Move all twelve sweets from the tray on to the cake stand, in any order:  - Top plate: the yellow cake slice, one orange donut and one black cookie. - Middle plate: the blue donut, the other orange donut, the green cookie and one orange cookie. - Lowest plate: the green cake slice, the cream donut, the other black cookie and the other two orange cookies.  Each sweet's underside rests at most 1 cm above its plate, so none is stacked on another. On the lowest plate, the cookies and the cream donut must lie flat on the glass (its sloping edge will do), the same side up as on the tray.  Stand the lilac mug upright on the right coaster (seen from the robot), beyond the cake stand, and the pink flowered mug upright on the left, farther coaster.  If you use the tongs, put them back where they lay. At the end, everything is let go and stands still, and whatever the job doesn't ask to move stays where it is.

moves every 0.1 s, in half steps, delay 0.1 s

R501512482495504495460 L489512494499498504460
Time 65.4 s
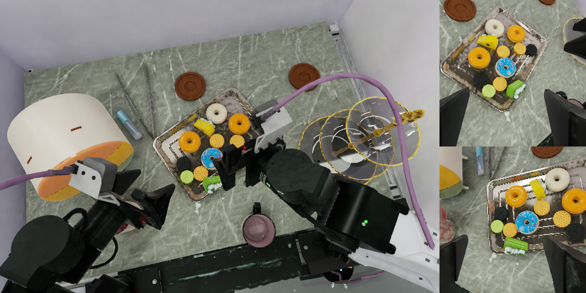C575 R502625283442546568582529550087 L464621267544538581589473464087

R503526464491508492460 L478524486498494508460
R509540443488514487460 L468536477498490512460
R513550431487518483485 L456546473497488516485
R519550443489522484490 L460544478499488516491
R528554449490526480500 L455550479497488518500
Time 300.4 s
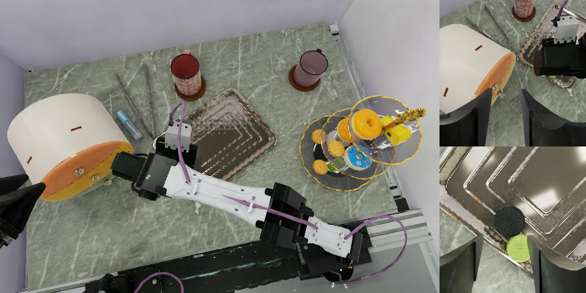C575 R467676288512580559598502478052 L421600263532543585593502464034

R509496514514500491500
R510496512514500492500
R508496512512500492500
R508496512512500492500
R508496512512500492500
R508496512512500492500
R506496513511500494500
R506494513513500494500
R506494513513500494500
R508494514511500494500
R508496512512500492500
R508516512512500492510
R508530512512500492510
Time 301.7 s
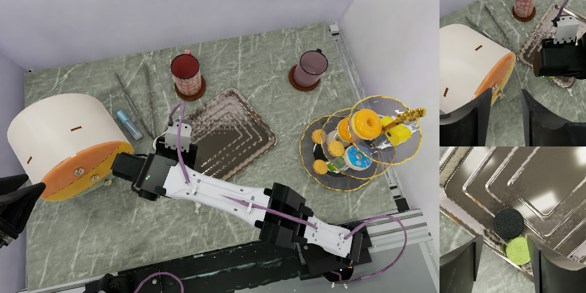C575 R467676288512579560598501478053 L421600263532543585593502464034

R508536512512500492507
R506538511511500494500
R501532515513500496500
R501528515513500496500
R501524515513500496500
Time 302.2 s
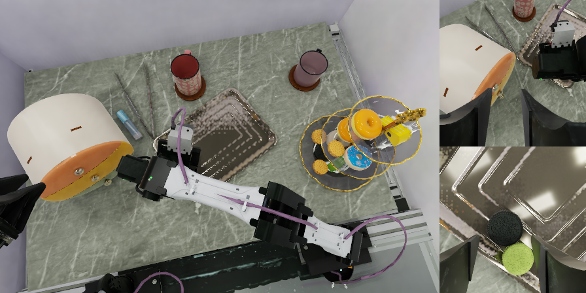C575 R468682288513579560598500478061 L421600263532543585593502464034

R502520513513500496500
R504522513511500494500
R506522513511500494500
R506522511512500492500
R508516512512500492500
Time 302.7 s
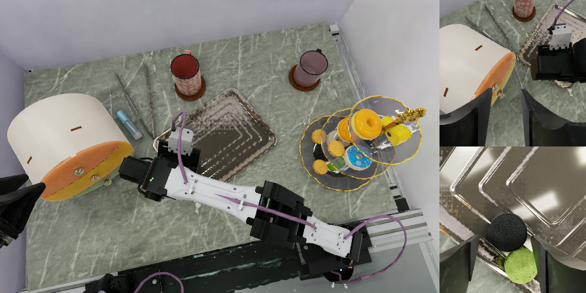C575 R467686288512579560598501478061 L421600263532543585593502464034

R508510512512500492500
R508506512511500494500
R510502512512500492500
R510502510512500492500
R510500510512500492500
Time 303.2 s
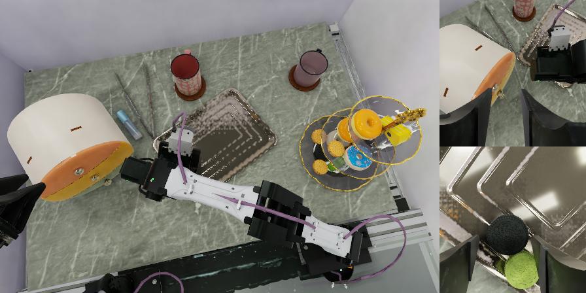C575 R467688288512579560598501478061 L421600263532543585593502464034

R510500510512500492500
R510500512512500492500
R510500510512498492500
R510500512512498492500
R510500510512500492500
R510498510512500492500
R510498512512498492500
R510498512512498492500
R510498512512498492500
R510498510512498492500
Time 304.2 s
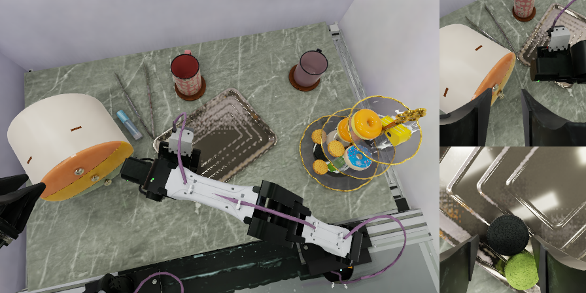C575 R467688288512579560598501478061 L421600263532543585593502464034

R510498510512500492500
R508496510509498494500
R508496510509498494500
R506496509509498494500
R509496508509500494500
R507494507507500493500
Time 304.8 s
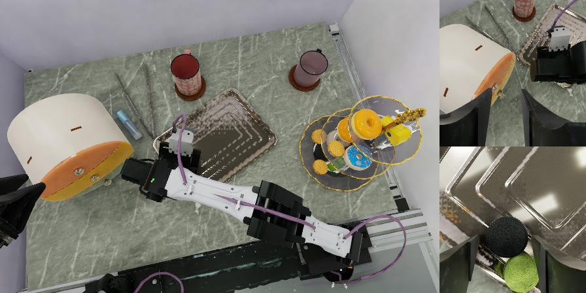C575 R467689289513578561598501478061 L421600263532543585593502464034

R507496507507498493500
R507496507507498495494
R504496509509498496494
R507496507507498495488
R507494507507500495488
R507494507507500495488
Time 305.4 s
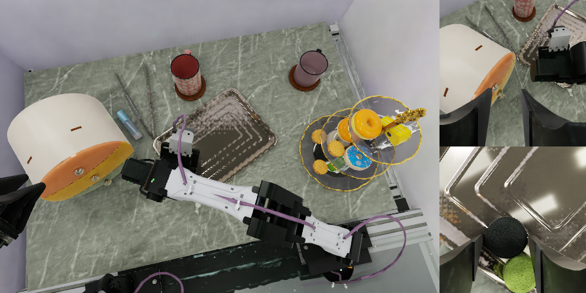C575 R468689289513578561598501478051 L421600263532543585593502464034

R507494507507498495488
R505494507507498495488
R507492507507498495488
R507494507507500495494
R507494507507500495494
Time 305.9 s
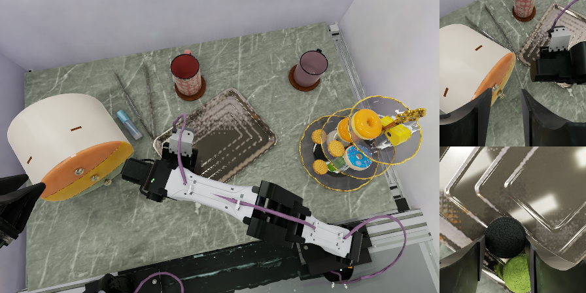C575 R468689289513578561598501478044 L421600263532543585593502464034

R507494507507498495494
R507494507507498495504
R507494507507498495500
R507494507507500495500
R507494507507500495500
R505494507507500495500
R505494507507498495500
R505468507507498495500
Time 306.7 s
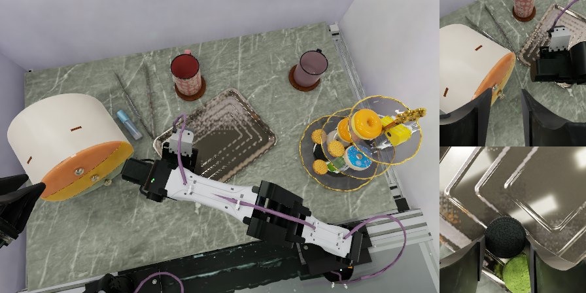C575 R468689289513577562598501478044 L421600263532543585593502464034

R505442507505498495500
R519404508503498493500
R531370510500498492500
R573370510491498484500
R610370509484498477500
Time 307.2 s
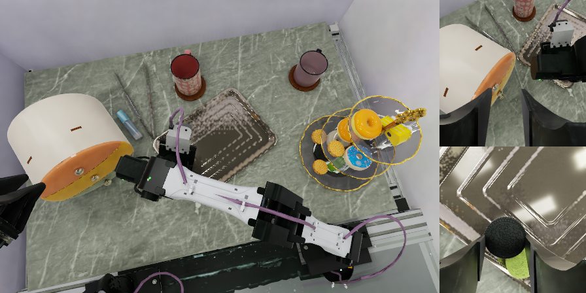C575 R468680289514577562598499479044 L421600263532543585593502464034

R598396509485500481500
R598406509484500487500
R591424502484498489500
R597432495480496488500
R576440495483496491500
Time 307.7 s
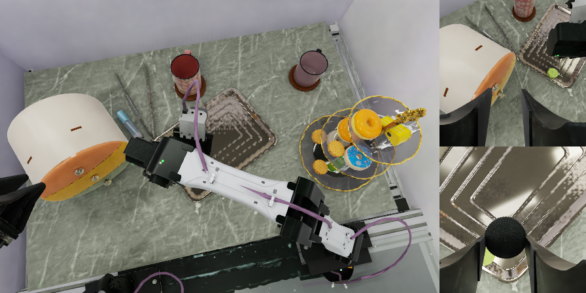C575 R483667291522580556597488479044 L421600263532543585593502464034

R592426498483498495500
R609418497480498496500
R634406494478498498500
R644392495479498502500
R642390493482496507500
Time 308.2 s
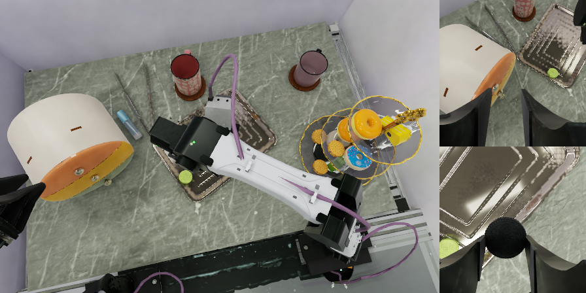C575 R501656292526585547596482479044 L421600263532543585593502464034

R639398486484494509500
R622418483486492509500
R607432482490492510500
R593442482492490509500
R564460484493490507500
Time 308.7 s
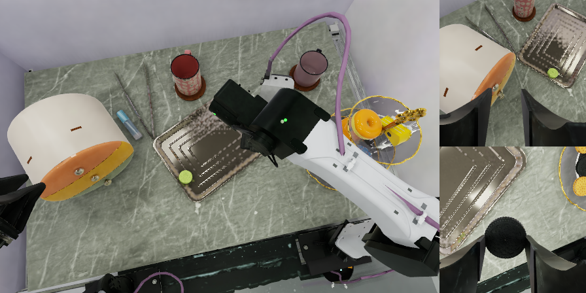C575 R524639292521588542597487479044 L421600263532543585593502464034

R564460484497492507500
R570460485498494508500
R584456486502496511500
R567456489504496511500
R565456488508494512500
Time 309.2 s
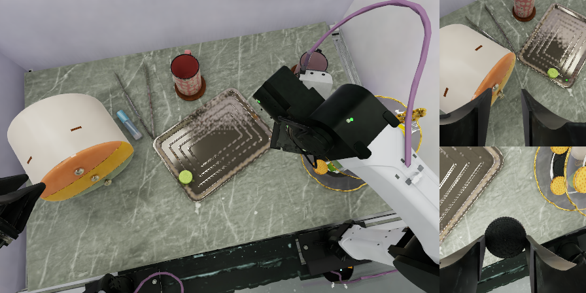C575 R538633290517590541597491480044 L421600263532543585593502464034

R563460488508494510500
R576462488510496510500
R560464493510496510500
R561462492515496509500
R560464493515496507500
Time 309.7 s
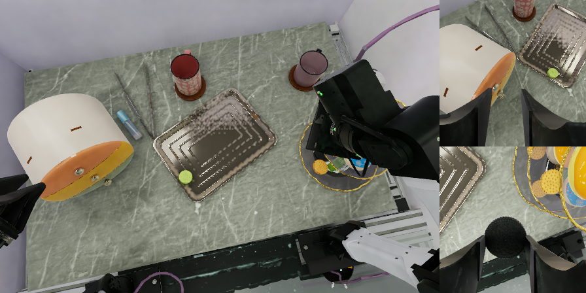C575 R552626288513588546598496478044 L421600263532543585593502464034

R573464494517498505500
R558468497515498505500
R558468495518498503500
R560470495518500500500
R575470494521504498500
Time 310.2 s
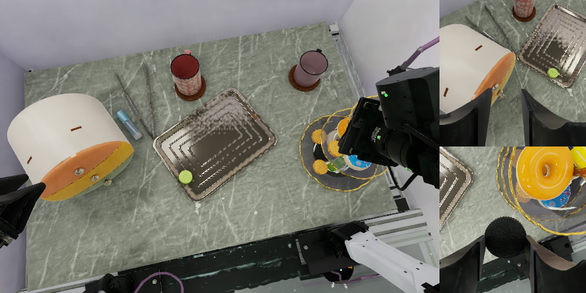C575 R565621286514584552597500475044 L421600263532543585593502464034

R556474497518502500500
R556480497521500496500
R557490499522500494500
R565496501520504492500
R552490504522504492500
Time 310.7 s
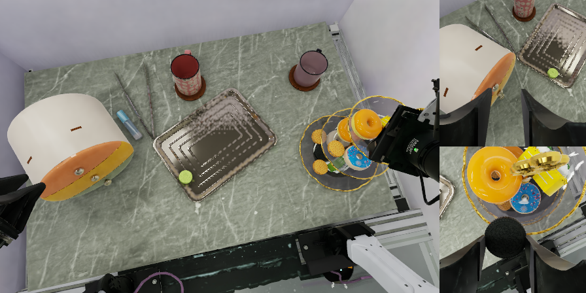C575 R579619283521579557595499467044 L421600263532543585593502464034

R526498511519496496500
R509510518515492497500
R502520521510494500500
R502514521512496500500
R500508520512496500500
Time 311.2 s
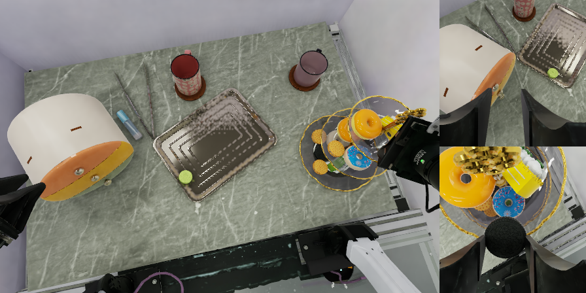C575 R585624281525576560594496466044 L421600263532543585593502464034

R500502518514496501500
R500500518514498501500
R500502518512498502500
R500502518512498502500
R501498516512498502500
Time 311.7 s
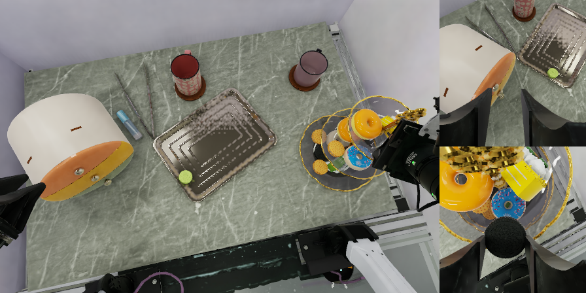C575 R585628282525575561594496466044 L421600263532543585593502464034

R499496514510498502500
R500496512506496501500
R500496512
R498496512
R498496512
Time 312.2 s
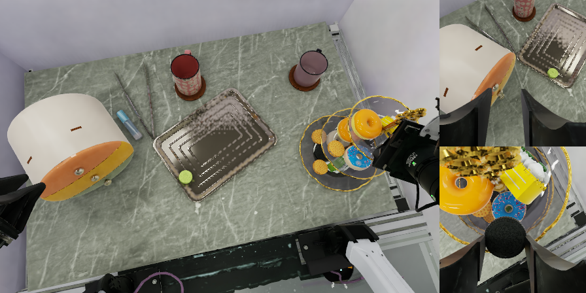C575 R586628282525574563594497466044 L421600263532543585593502464034

R498496512
R498496512
R498496512
R498496512
R498496512
R498496510
R499496506
R499498504
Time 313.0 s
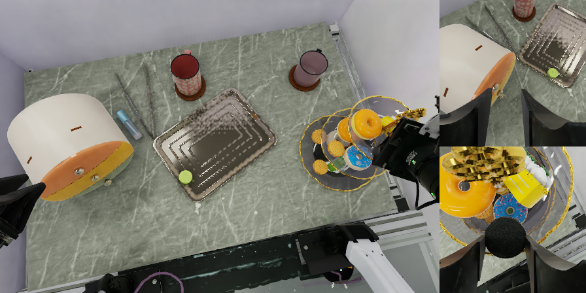C575 R586627283524573564594498467044 L421600263532543585593502464034

hold
hold
hold
hold
R500498498502502500515
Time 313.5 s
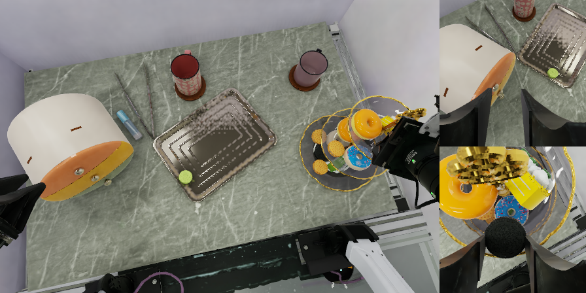C575 R585627284524573564594498467044 L421600263532543585593502464034

R500498498502502500515
R502498498500502500512
hold
R501472496
R499448496
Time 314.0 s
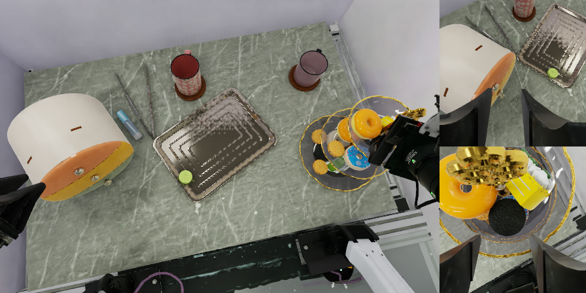C575 R585627284524573564594498467058 L421600263532543585593502464034

R469432494495498507500
R439428490489496514500
R416466483478496518500
R413502477472500519500
R420528472468506516500
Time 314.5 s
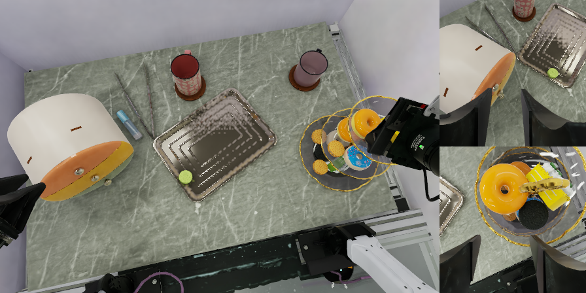C575 R575617287514576563597504474058 L421600263532543585593502464034

R425532475469512514500
R424526481473514511500
R423524485477516512500
R452514486484516507500
R454516487485518505500
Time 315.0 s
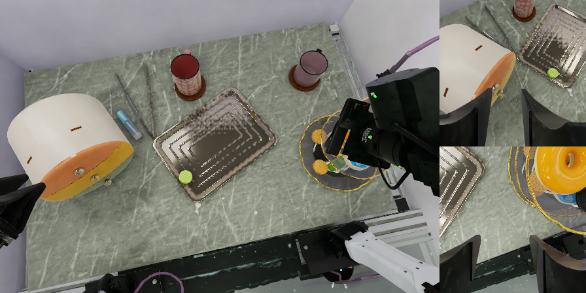C575 R558624285507588547596506475058 L421600263532543585593502464034

R447516490485518505500
R427524488480516506500
R447518490485514505500
R447520488485518505500
R443518487484520507500
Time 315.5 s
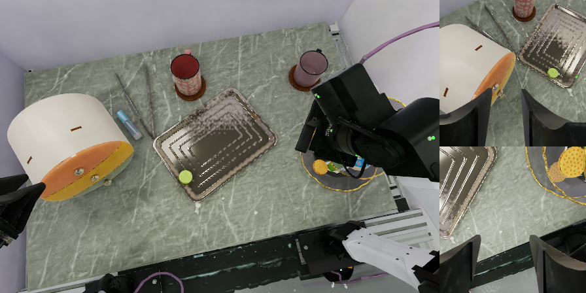C575 R547630286507592538595506468058 L421600263532543585593502464034

R425526485480518506500
R442520487483516505500
R442524485483518503500
R440520482485520505500
R426526481483520505500
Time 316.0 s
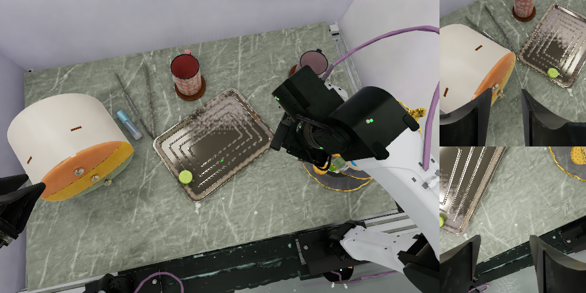C575 R535637286507596528592505461058 L421600263532543585593502464034

R444520483485516503500
R442524485487518504500
R438522486487520506500
R424528483486522508500
R440522486487518506500
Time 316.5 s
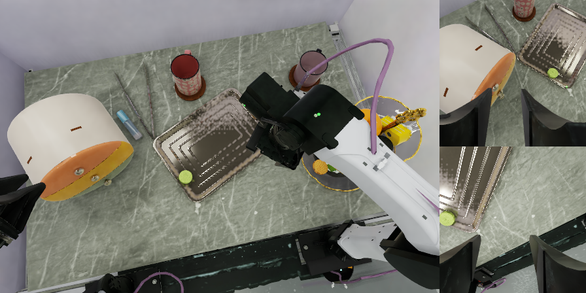C575 R523644284507598519588503453058 L421600263532543585593502464034

R440524484487520506500
R436522485487520506500
R422528483487522506500
R438522482489518504500
R441526480487520504500
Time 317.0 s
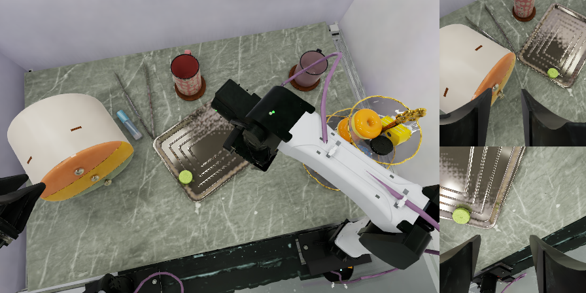C575 R510652284505599511584502445058 L421600263532543585593502464034

R438522482487522506500
R424528481484522507500
R441522480487518506500
R437524478487518506500
R435520479488520508500
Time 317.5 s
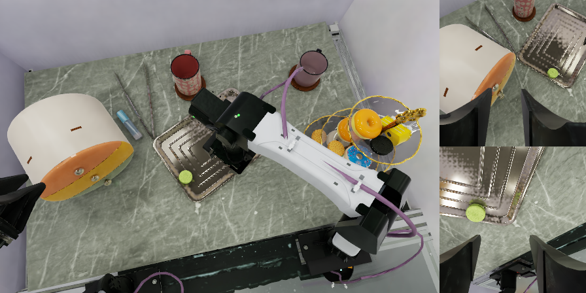C575 R498659283501600504578502437058 L421600263532543585593502464034

R421526478486522509500
R439522478487518506500
R437524478486518508500
R435524479486520508500
R427526478486520509500
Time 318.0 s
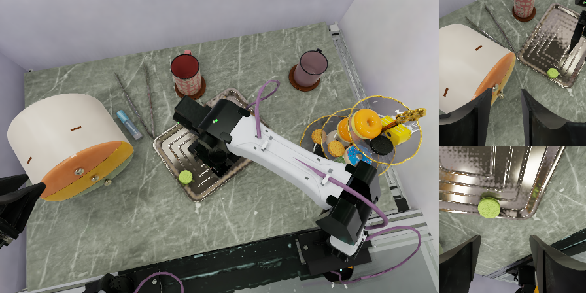C575 R487666282496600498572502430058 L421600263532543585593502464034

R437524478486518508500
R452526476489514506500
R465522481491512504500
R471522482491510502500
R476528479490510500500
